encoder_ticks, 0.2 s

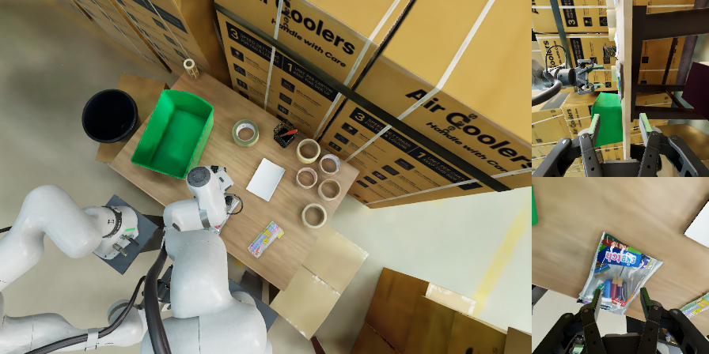R joints 15 8 30 -144 -1 142 17, 294 5 74, -13 -6 -99, 51 -86 -1, 60. L joints -10 -74 -134 -135 0 114 -42, 36 2 20, 100 7 -4, -4 2 -100, 61. Camera 329 -215 1201, 15 10 -98, 57 -82 0
2223,2134,2385,408,2031,3669,2244,60,1930,1211,528,516,2048,3351,1565,61

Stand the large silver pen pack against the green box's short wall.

2227,2126,2386,403,2033,3671,2260,60,1944,1176,519,598,2045,3282,1551,60
